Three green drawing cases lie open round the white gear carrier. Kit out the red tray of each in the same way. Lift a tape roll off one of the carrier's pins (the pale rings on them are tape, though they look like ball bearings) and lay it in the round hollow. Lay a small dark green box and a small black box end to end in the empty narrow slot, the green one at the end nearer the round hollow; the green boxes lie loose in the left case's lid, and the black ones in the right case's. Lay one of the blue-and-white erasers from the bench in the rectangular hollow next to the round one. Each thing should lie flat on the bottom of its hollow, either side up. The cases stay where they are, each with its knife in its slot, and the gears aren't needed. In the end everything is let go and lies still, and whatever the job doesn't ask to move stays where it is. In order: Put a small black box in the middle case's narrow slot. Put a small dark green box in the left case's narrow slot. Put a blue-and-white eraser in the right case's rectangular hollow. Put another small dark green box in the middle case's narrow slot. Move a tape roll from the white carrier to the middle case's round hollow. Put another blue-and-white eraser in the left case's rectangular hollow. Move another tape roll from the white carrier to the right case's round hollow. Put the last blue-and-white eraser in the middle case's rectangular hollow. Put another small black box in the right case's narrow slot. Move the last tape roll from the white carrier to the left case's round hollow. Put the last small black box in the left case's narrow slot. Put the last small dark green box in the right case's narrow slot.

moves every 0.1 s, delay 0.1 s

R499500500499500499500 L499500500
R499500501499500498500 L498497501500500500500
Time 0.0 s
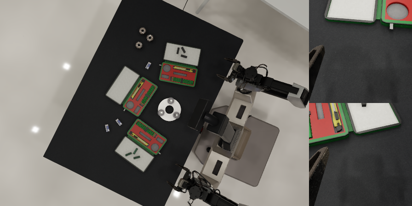C586 R594832321421542544548497588097 L522834173423547543550504587097

R494499503496500491492 L493496504498500496488
R489496505494500486492 L487494506496499494488
R481496511487504481485 L474491510496496489475
R476498516482509477488 L464492512496493485481
R469504524477522478481 L451497512498486481470
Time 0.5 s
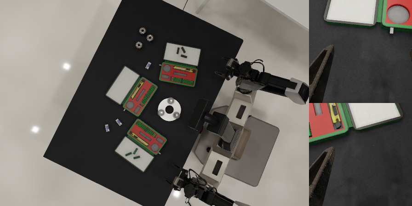C586 R589830324431560541551500586082 L516832176427555540549502587073

R467508530474534481486 L442503509500477480478
R457517524476540487483 L439513517503474481473
R459522534483555488489 L435520517502468483482
R451530524491553493490 L435529520500466487485
R446533522500554494495 L435533524499467491492
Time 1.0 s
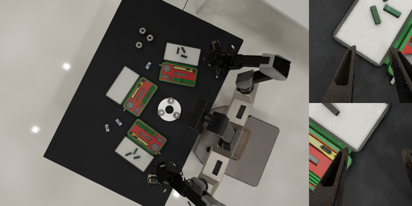C586 R574832338474585547595515527056 L489832181431572511503488599030

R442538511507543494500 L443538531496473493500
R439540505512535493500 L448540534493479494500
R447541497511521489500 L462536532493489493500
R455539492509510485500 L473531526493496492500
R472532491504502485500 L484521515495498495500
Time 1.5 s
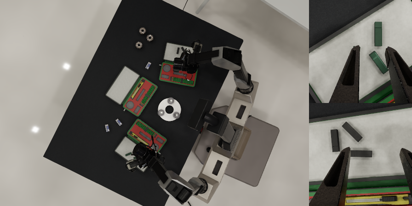C586 R551844344513578562594511467053 L466845194440578481465495593025

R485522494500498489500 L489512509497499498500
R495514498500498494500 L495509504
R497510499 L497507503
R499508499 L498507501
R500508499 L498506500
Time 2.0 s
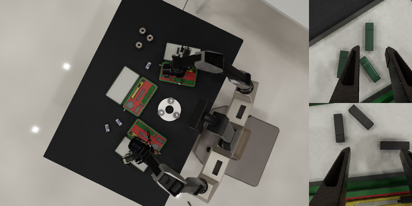C586 R545852342521575563594501467053 L463850197443579478464500593025

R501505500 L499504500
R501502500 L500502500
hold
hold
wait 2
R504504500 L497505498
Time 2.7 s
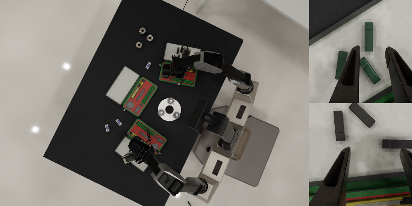C586 R545853342521575563594501467053 L463851197443579478464500593025

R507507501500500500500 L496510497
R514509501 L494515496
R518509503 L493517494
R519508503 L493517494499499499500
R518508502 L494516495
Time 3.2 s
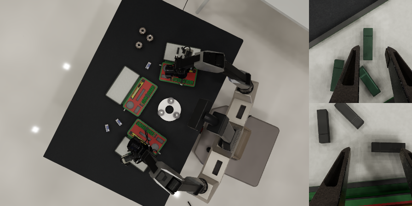C586 R550858342521574563595500468053 L460856196442578478463499593025

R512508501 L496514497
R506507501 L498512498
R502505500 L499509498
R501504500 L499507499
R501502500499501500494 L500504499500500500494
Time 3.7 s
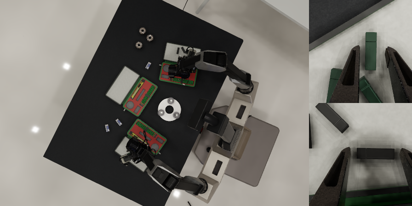C586 R553862342521574564595501468053 L459861195442578477462500593025

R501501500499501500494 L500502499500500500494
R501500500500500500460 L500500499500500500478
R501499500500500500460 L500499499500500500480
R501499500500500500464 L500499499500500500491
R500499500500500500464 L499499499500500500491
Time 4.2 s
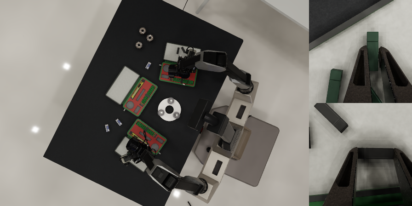C586 R554862342521575563595501467037 L459862195442578477462500593010

R500500500500500500464 L500500499500500500491
hold
hold
hold
R501496501 L499497500
R501491502 L498495499
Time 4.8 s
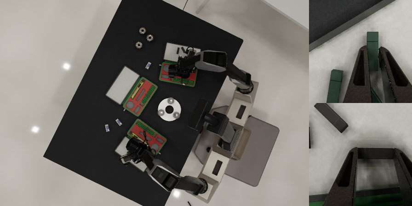C586 R554862342521574563595500467037 L459862195442578477462500593010

R499483502 L497489500
R497476501 L497484500
R484473492500493502490 L499477504501502501491
R473474483500487502490 L501474506501505502491
R456482468500478502490 L509475513501512502491
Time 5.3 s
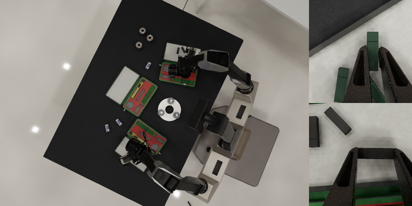C586 R552854341519574564596498473037 L459857194443579477464502593010

R443489459500472501490 L517477519502518501491
R435498450499469501490 L529483526502526501491
R432503448499467501490 L534486530502532501491
R431504446499467501490 L540491532502535500491
R431503446500468501490 L541493533502536501490
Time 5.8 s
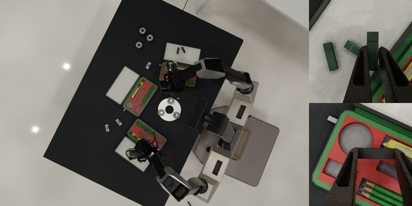C586 R522849320483575564596498527037 L471851205440580503508502600010

R431503446500468502490 L538495530502533501491
R432505445499468502490 L534496526502529500490
R439505450499471501490 L525499520502521500490
R445505455499474501490 L517501514502514500490
R462510468499483501490 L509507508501507500491
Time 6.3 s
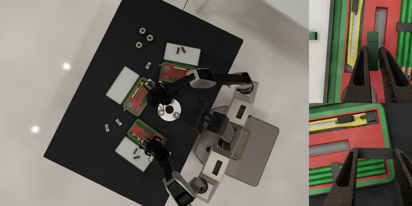C586 R490848296451575545566499575037 L487850218449579533555500583010

R477515479499490501490 L504511504501503500490
R490520491500495500490 L502514501
R496523498 L501517499
R500518502 L500514499
R500514503 L500511499
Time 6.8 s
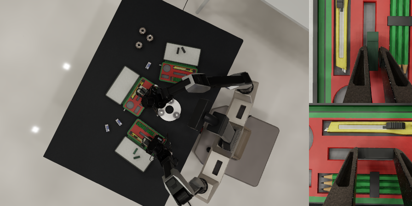C586 R481854289444574537556501583037 L489855220451578538559499580010

R500508501 L500506500
R500504501 L500502500
R500502500
hold
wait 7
R501500501500501500490 L500501500
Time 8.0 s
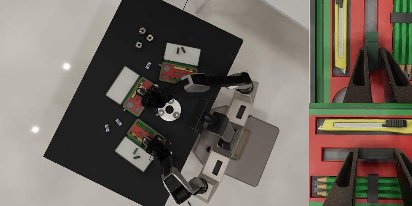C586 R481857290444574537556501583037 L489857220451579537559499580010

R502501501500502500490 L501502499
R503504501 L501503499
R504507500500502499490 L502506498
R503507501 L501508499
R501506501 L501509499
R501506500 L501508499
